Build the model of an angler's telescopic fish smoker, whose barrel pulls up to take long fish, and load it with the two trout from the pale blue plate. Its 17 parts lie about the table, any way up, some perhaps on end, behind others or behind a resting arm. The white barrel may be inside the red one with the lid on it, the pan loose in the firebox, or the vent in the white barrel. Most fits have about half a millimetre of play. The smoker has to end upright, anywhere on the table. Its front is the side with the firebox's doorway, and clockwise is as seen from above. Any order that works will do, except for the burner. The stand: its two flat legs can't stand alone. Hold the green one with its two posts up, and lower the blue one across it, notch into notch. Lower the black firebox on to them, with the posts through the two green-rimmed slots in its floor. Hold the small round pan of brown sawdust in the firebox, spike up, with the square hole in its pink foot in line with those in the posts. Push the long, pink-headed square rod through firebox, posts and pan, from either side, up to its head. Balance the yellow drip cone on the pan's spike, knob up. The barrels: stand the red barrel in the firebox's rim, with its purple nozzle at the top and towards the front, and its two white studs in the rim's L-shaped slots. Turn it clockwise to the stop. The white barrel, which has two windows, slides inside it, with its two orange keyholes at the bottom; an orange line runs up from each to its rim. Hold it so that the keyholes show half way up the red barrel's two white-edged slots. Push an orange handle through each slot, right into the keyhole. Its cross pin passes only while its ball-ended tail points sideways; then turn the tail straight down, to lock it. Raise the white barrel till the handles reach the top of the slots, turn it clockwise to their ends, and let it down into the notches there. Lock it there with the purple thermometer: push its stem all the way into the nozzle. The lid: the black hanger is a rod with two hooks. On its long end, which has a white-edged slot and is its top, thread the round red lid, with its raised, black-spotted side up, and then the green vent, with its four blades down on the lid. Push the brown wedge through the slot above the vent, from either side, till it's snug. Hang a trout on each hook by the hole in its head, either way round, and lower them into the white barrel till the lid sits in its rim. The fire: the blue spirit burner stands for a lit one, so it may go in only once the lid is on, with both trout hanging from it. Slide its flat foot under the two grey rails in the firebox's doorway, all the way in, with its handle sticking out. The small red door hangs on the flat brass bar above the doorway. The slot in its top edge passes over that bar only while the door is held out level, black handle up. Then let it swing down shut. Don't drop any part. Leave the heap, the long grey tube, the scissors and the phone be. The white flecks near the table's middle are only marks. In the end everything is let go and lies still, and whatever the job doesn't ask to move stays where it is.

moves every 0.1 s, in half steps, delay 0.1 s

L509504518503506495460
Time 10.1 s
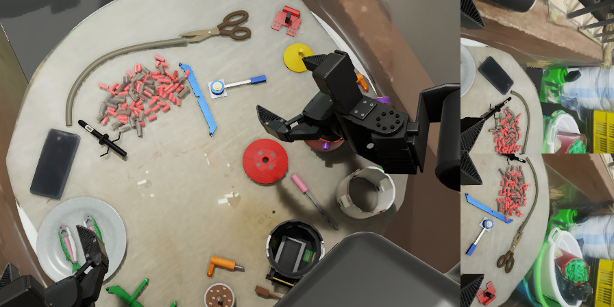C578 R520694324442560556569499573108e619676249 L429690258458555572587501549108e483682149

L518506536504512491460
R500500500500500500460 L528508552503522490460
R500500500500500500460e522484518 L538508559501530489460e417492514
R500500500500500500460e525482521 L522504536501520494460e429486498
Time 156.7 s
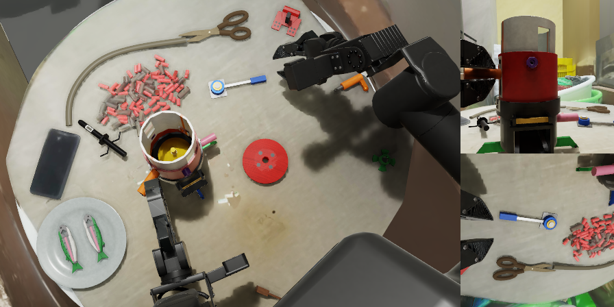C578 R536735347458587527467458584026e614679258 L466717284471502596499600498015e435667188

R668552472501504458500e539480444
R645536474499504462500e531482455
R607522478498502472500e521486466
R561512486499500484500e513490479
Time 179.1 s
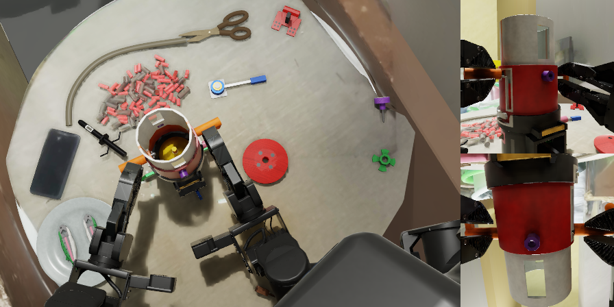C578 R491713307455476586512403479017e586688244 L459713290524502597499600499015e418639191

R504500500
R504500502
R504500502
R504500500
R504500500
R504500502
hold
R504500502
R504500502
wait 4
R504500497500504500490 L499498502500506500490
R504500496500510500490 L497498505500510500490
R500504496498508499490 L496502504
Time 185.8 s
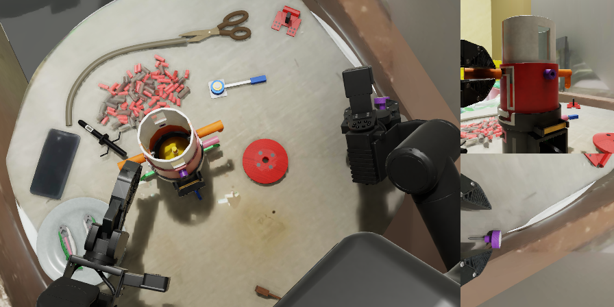C578 R576739327528579555594465503056e601682229 L459713291528502596498600499015e418638193

R520504505495506502500
R517504506496506503500
R513504504496506504500e521496517
R509504500e532492521
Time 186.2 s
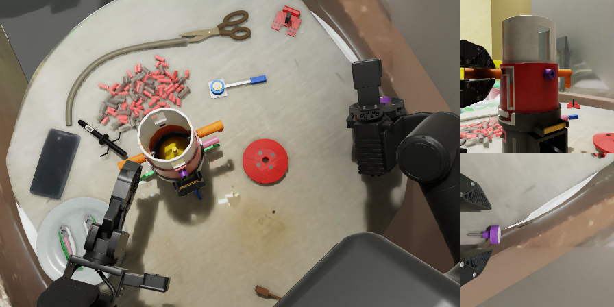C578 R579739328528581551595467500056e604682232 L459713291528502596498600499015e418638193

R512502504
R502504496
R500502496
hold
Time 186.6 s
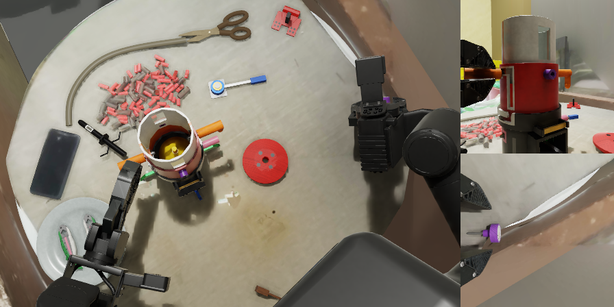C578 R580740328529581551594467500056e607681234 L459713291528502596498600499015e418638193

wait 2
R505516507500500500490
R510528516500500500490
R512524513500500500492e531490522
R508518511e534488526
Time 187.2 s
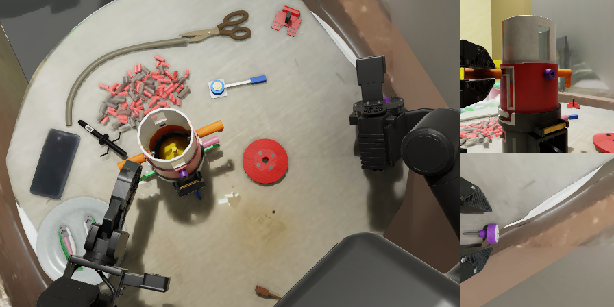C578 R581743330528581551595468499047e609680236 L459713291528502596498600499015e418638193

R509520509
R506520505
R505514507
R504512509e521492521
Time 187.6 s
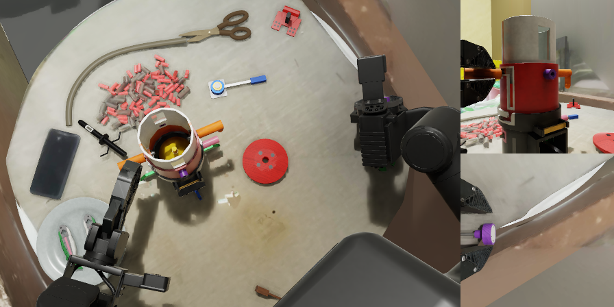C578 R582747331528582551595468500046e613679239 L459713291528502596498600499015e418638193

R503508508e524490523
R506510505
R505512503
R504510504
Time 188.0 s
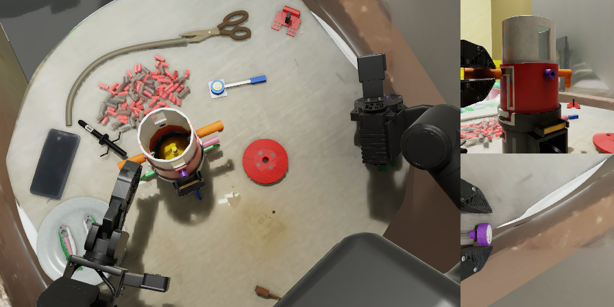C578 R582748333528581551595468500046e616678242 L459713291528502596498600499015e418638193

R503506504500502500460
R502504501498502499460e508496511
R503504499498500499463e509496509
R502504501500498500469
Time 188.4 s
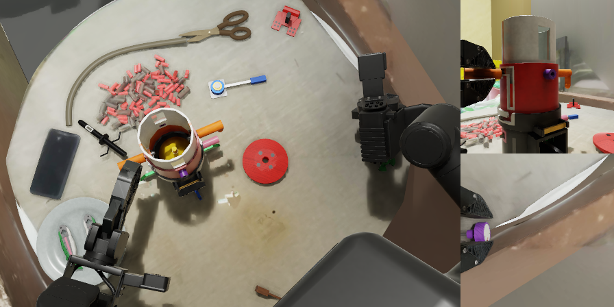C578 R583749333528582550595468499032e616678243 L459713291528502596498600499015e418638193

R501504498500500500469
R502504496498500499469
R501504498
hold
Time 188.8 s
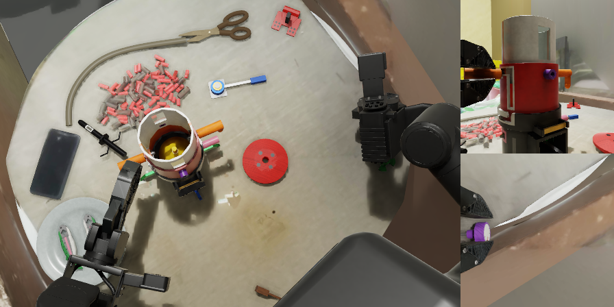C578 R583749334528581551594467500032e616678243 L459713291528502596498600499015e418638193

R501504498
R501504498
R501504498
R501504498
R501504498
R501504498
R502488496
R502474496
R502458501504498504490
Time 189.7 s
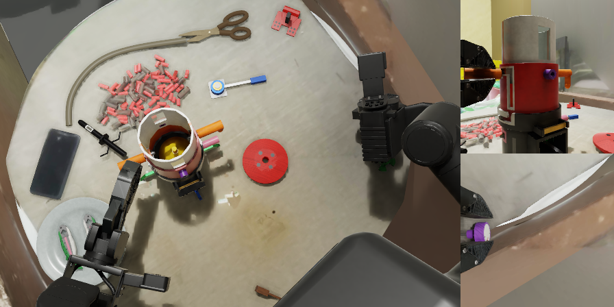C578 R583746333528582550594467500032e618677242 L459713291528502596498600499015e418638193

R504452500508494506490
R508466493514486512490
R508480488518478518490
R505490476519476516490e578416447
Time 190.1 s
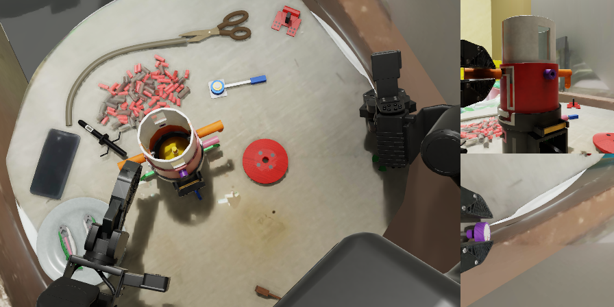C578 R582739333514579560597478507032e625670237 L459713291528502596498600499015e418638193

R499490475519476516490
R487492469517472515490
R486492470520474514490
R476492468520474514490
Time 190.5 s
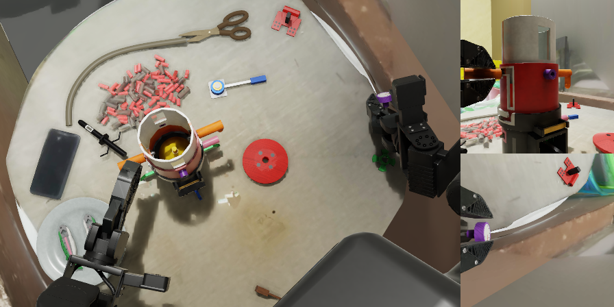C578 R578735330489566574596489524032e636655227 L459713291528502596498600499015e418638193

R475496465518474513490
R470494467521474513490
R470494467521474511490
R463494466519474512490
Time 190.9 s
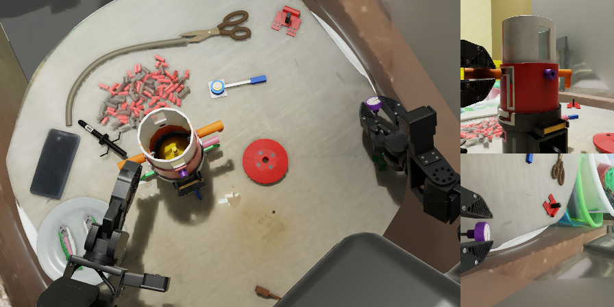C578 R570732324468551580591492542032e638649223 L459713291528502596498600499015e418638193

R462492468521474511490
R458490468524474510490
R454492466522474509490
R451490469522472509490
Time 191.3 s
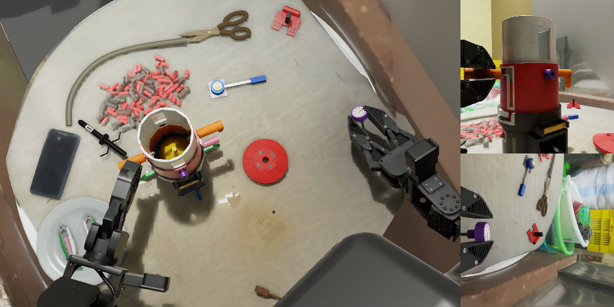C578 R562729318451537579582491556032e637651223 L459713291528502596498600499015e418638193

R450488470524472510490
R448488470525472508490
R445486468524472505490
R442486469524472505490
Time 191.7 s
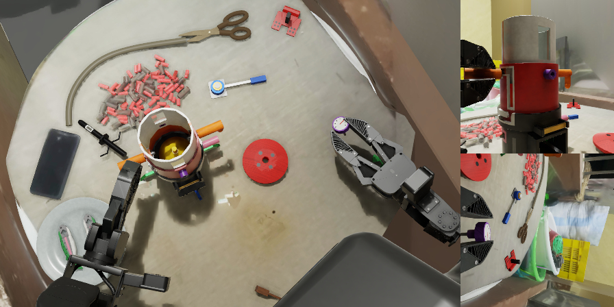C578 R552726311433520572570484569032e634657225 L459713291528502596498600499015e418638193

R440486468524472505490
R440486468525472504490
R439486465525470504490
R441484466526470502490
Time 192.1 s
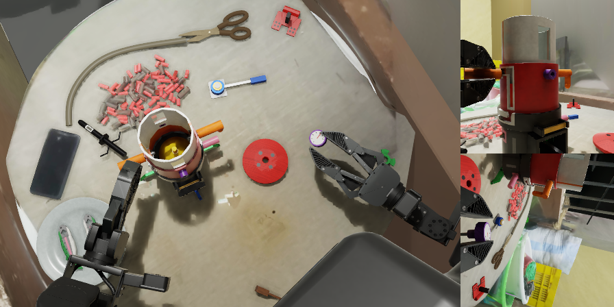C578 R538723302417504556553470580032e630664231 L459713291528502596498600499015e418638193

R440484468526470502490
R440484468526472502490e474532525
R438486467525470499490e475530523
R440486468525472499490
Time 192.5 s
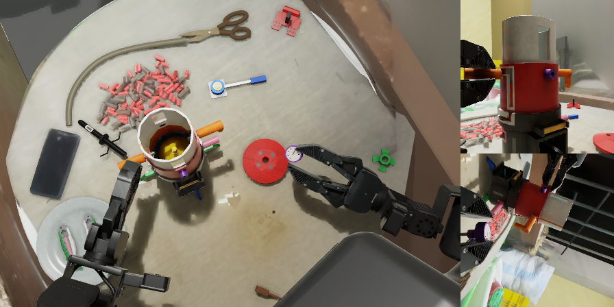C578 R527721295408497539536457583032e627669236 L459713291528502596498600499015e418638193

R442484469525472499490
R444484470523470498490
R444484465524468496490
R445484466525470495490
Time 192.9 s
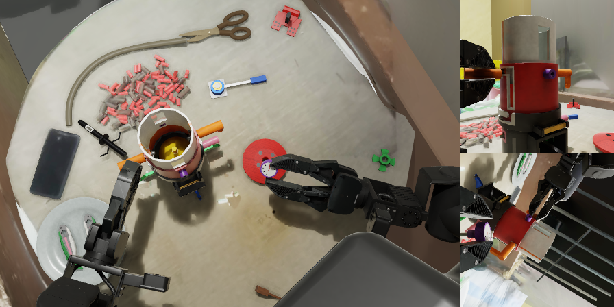C578 R516719288402495518517442580032e623673242 L459713291528502596498600499015e418638193

R445484466524470496490
R447486467524470496490
R448486470525468495490
R450486470524468492490
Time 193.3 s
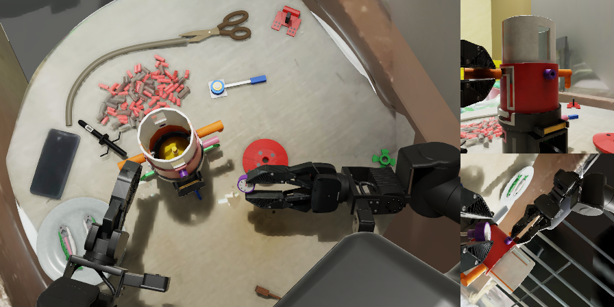C578 R505717280400498495498429571032e621675250 L459713291528502596498600499015e418638193

R452486471524470492490
R454486470524470492490
R458488472524470492490
R462490477526470493490
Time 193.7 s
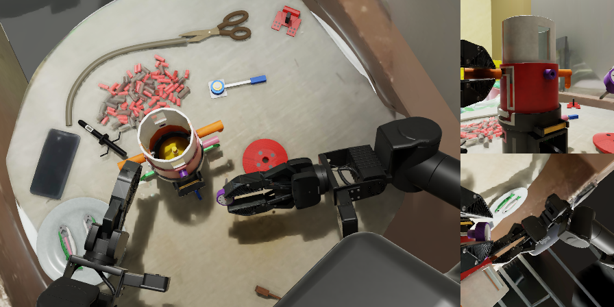C578 R497716274404508474478420556032e618676259 L459713291528502596498600499015e418638193

R463490479525470490490
R466490483525472490490
R470488485527472491490
R473492487528472489490
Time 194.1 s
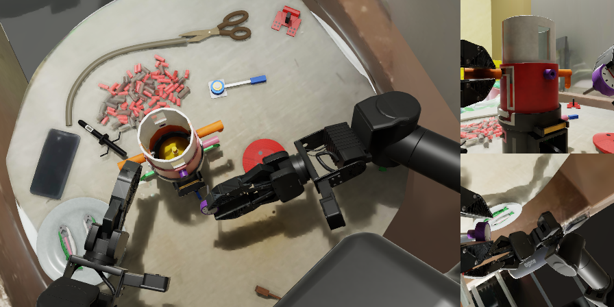C578 R490715269414524456460414532032e613676269 L459713291528502596498600499015e418638193

R475492492528474489490
R484490496516486495490
R488492501518486496490
R490500497525480490490
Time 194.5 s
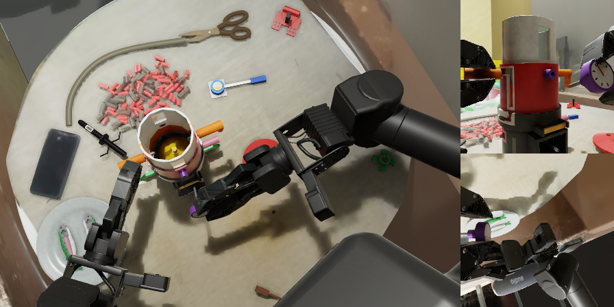C578 R487715268422537449451414513032e609676277 L459713291528502596498600499015e418638193

R487492503530478488490
R490492506530478488490
R495492511531482491490
R496494513532484489490
